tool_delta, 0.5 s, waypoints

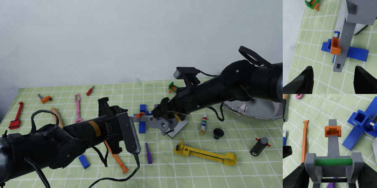R 37 394 325, -66 70 26, 70 45 56, 47. L -71 405 307, 43 59 68, 22 66 -72, 40. Camera 547, -5 70 71, 100 7 0

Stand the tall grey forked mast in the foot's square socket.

R494496493500501503455 L517513516498505514499
